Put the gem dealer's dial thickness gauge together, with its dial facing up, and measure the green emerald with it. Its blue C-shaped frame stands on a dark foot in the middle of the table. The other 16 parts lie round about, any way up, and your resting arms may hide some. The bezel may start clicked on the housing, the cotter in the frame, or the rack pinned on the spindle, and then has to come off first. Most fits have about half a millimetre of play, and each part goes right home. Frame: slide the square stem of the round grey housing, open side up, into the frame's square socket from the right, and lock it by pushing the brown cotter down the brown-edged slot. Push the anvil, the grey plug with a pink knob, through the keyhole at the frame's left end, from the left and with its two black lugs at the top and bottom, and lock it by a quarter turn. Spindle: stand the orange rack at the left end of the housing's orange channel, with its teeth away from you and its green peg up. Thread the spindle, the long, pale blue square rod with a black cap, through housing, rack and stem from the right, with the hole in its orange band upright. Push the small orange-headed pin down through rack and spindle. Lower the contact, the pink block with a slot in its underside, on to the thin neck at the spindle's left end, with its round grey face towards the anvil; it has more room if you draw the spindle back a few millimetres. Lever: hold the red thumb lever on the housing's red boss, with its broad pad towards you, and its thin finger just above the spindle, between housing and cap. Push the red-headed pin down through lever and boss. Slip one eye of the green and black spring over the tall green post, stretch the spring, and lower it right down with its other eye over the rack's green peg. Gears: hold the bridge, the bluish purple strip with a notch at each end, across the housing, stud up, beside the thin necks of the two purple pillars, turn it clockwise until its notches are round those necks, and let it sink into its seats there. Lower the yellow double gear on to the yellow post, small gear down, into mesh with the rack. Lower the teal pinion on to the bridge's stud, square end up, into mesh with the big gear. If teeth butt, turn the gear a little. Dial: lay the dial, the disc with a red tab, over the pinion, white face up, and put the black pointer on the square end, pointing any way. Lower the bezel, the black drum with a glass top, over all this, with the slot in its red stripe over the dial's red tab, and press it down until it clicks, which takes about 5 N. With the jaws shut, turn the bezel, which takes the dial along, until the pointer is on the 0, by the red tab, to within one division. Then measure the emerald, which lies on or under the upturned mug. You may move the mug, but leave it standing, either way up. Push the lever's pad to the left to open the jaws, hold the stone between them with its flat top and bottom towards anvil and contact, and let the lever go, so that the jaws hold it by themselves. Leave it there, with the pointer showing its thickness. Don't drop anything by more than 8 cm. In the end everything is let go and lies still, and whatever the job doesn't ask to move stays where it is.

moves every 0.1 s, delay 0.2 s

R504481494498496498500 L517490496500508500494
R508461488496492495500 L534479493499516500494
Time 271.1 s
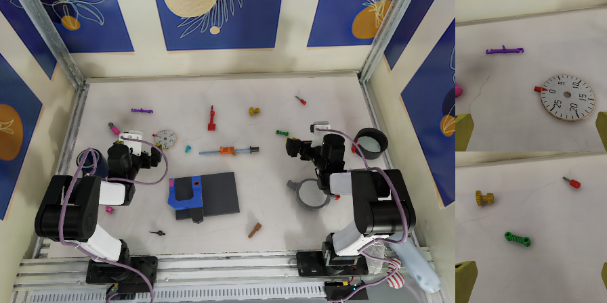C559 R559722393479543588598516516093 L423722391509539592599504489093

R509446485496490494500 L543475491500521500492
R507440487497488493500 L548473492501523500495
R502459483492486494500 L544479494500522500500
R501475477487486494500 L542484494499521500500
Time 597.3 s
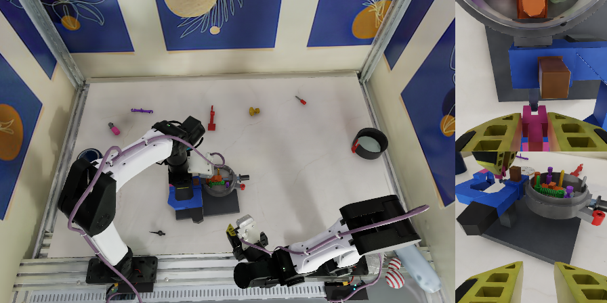C559 R498721319452531582586499550022 L460723352500600498510498401017

L500501501
L500502501
L500503501
L499503501
L499503501
L499502501
L499502501
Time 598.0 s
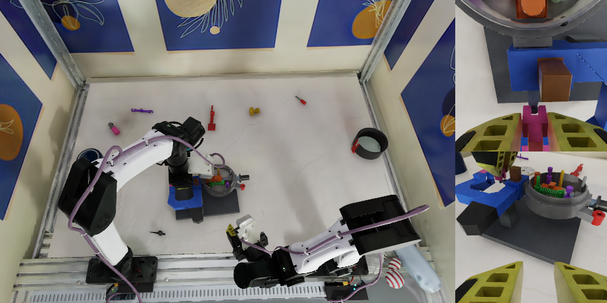C559 R498721319452531582586499550022 L460723352500600497510497401017

L499503501
L499504501
L499504501
L499503501
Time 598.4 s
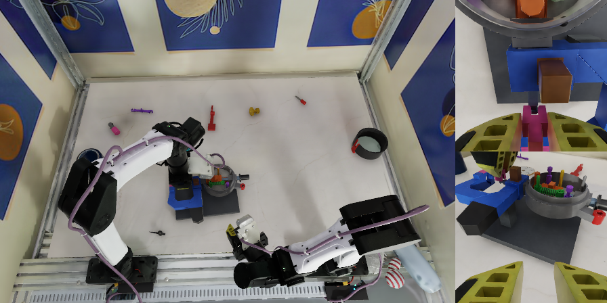C559 R498721319452531582586499550022 L460724352500600497510497401017

L499503501
L499503501
L499503501
L498503501
L498503500
L498503499
L498503499
L498503500
L498503500
L498503499
L498503499
L498503499
L498502499
L497501500
L497500500
L498499501
L498499501
L499500502
L499500503
L499501503
L499501503
L499502502
L499503502
L499503502
L499504501
L498505500
L498505501
L498505501
L498505501
L498505501
L498505501
L498505501
L498505501
L498505501
L498505501
L498505501
L498505500
L498505500
L498505501
L497503500
L497501499
L498499500
L498497501
L498497501
L499497502
L499497502
L499497502
L499497502
L499497502
L499497502
L499497502
L499497502
L499497502
L499497502
L499497502
L499497502
L499496502
L499495502
L499495502
L499495502
L499495502
L499495502
L499495502
L499495502
L499495502
L499495502
L499495502
L499495502
L499495502
L499495502
L499495502
L499495502
L499495502
L499495502
L499495502
L499495502
L499495502
L499495502
L499495502
L499495502
L499495502
L499493502
L499491502
L499491502
L498491502
L499491502
L499491502
L499491502
L499491502
L499492501
L499493501
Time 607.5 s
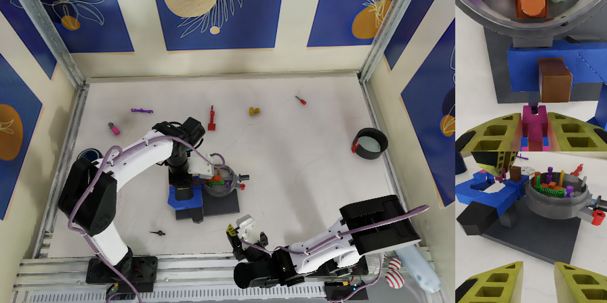C559 R498721319452531582586499550022 L460723352500600498510498401017

L499495500
L499497500
hold
hold
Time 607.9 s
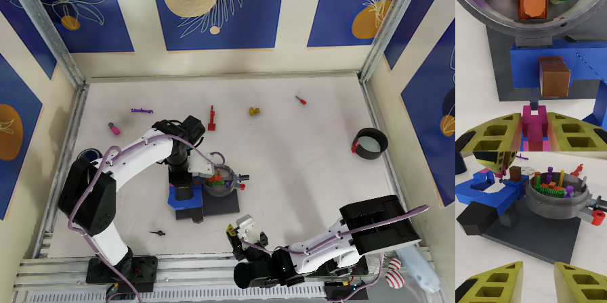C559 R498721319452531582586499550022 L460722352500600498510498401017

hold
L500498501
hold
hold
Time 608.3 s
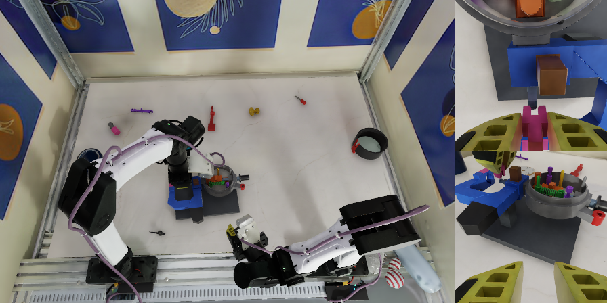C559 R498721319452531582586499550022 L460722352500600497509497400017

hold
hold
hold
hold
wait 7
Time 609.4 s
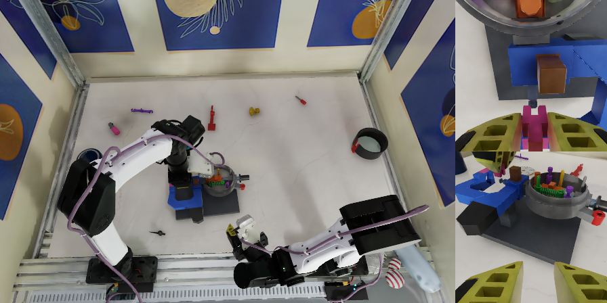C559 R498721319452531582586499550022 L460722352500600497509497400017

L500502501
L500502502
L500503502
L499504503
L499505502
L500505502
L500506501
L500507501
L500507501
L500507501
L500507501
L500507501
L500507500
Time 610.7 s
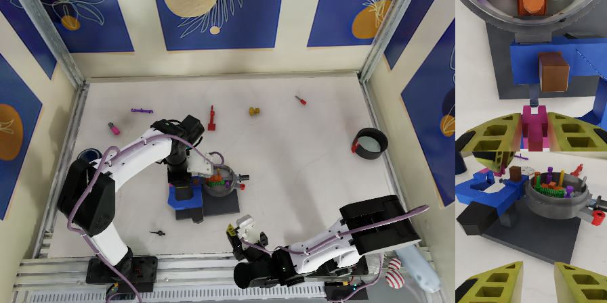C559 R498721319452531582586499551022 L460722352500600498509498400017

L499506499
L499505498
L499503499
L499503499
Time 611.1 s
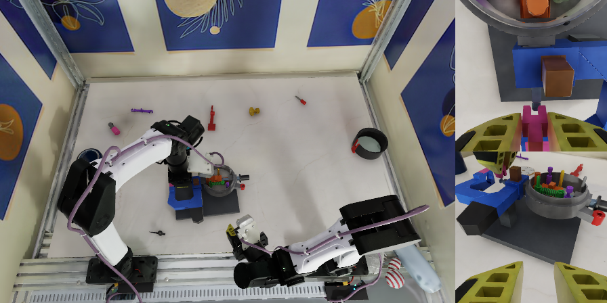C559 R498721319452531582586499551022 L460722352501600498509498400017

L499502499
L499502499
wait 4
L499502499
L499503499
L499503499
hold
hold
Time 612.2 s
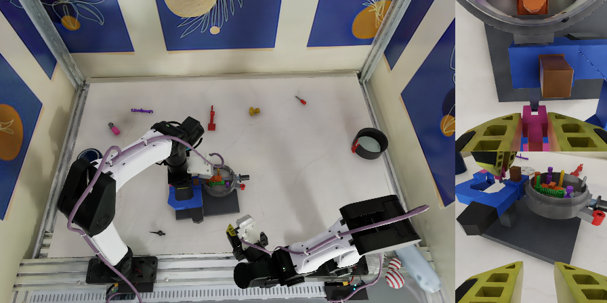C559 R498721319452531582586499551022 L459723352500600498509498400017

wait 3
L500502501
L500502501
L500503500
L500502500
L500502500
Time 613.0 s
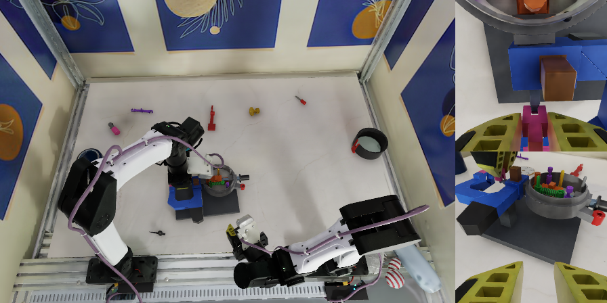C559 R498721319452531582586499551022 L459724352500600498509498400017

L500502500
L500502500
hold
hold
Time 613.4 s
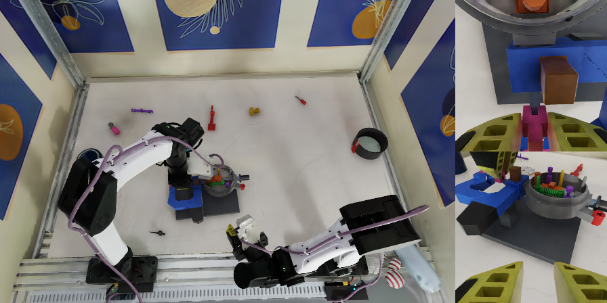C559 R498721319452531582586499551022 L459725352500600498509498400017

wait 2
L501502500
L501503501
L501504501
L501504501
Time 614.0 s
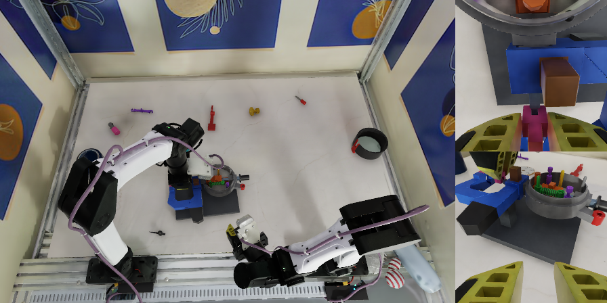C559 R498721319452531582586499551022 L459725352500600498509498400017

L501504500
L500504500
L500502500
hold
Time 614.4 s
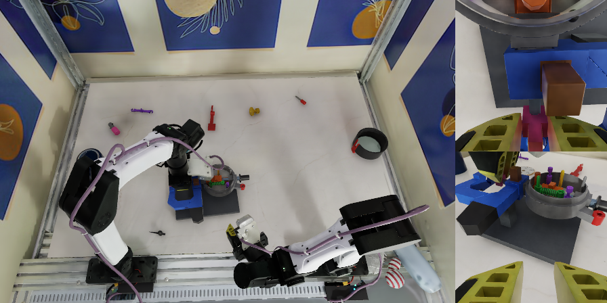C559 R498721319452531582586499551022 L459727352500600497509497400017

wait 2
L500501500501500500514
L500501500501500500510
L501500500501500500508
L501498501
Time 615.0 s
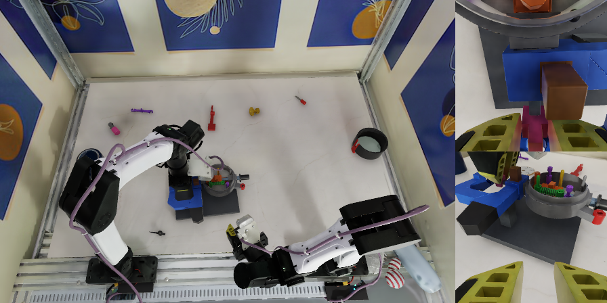C559 R498721319452531582586499551022 L459727352500600497509497400023

L501497501
L501497501
L501486500
L501474500
L496460505502496499500
L491451508504491499500
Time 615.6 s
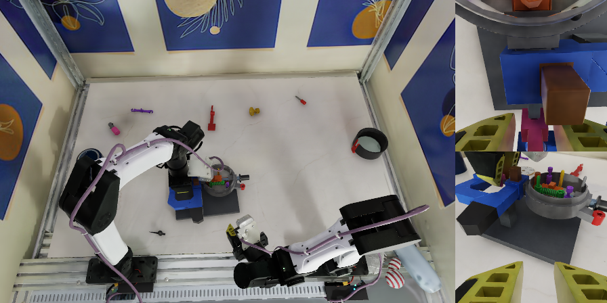C559 R498721319452531582586499551022 L459727352500600497509497400027

L483459510506485498500
L475470512507479497500
L471482513508476497500
L472488515509475497500
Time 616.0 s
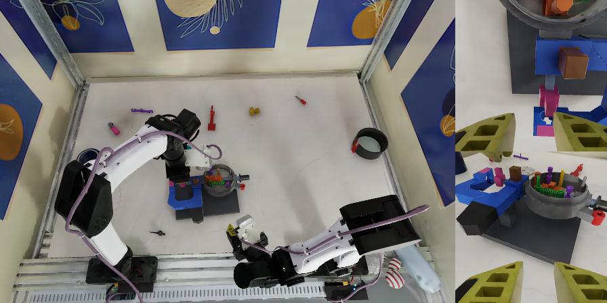C559 R498721319452531582586499551022 L459718355503600502514501401027

L474494517510474497505
L476495521511474496505
L477496525513474495500
L477495526514473495500
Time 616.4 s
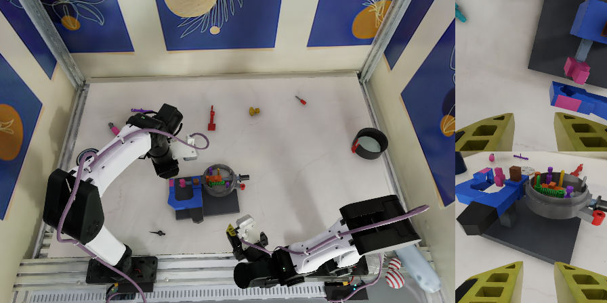C559 R498721319452531582586499551022 L449715360503600509539507408030

L477494527515473495500
L477494528515473495500
L477495529516473495500
L477495529516473495500
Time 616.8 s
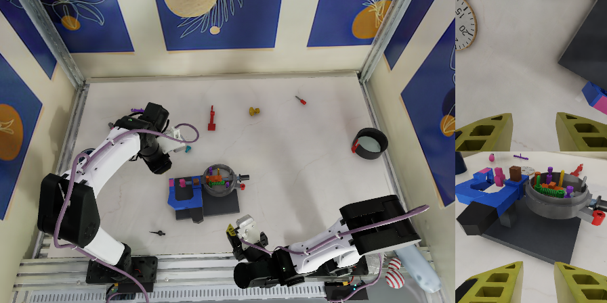C559 R498721319452531582586499551022 L441716366502598519560514421031

L477495530517473495505
L476494531517473494505
L475494531518473494505
L475493532518473495500
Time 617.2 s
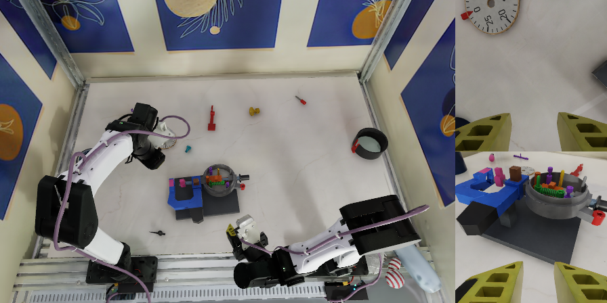C559 R498721319452531582586499551022 L435718371500596527576518437034

L475493532518473495500
L475493533518473495500
L474496533518472495500
L473499532517472495500
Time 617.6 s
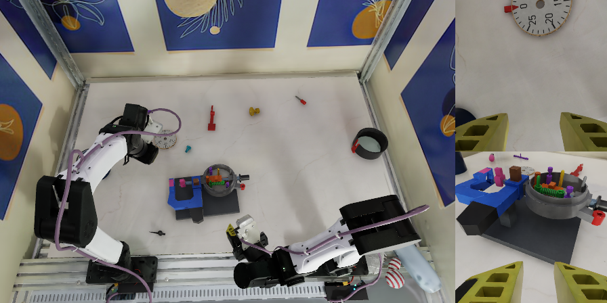C559 R498721319452531582586499551022 L426719378495592538590521462038

L473502532516472496500
L472504532516472496500
L472504532516471496505
L471504531516471496505
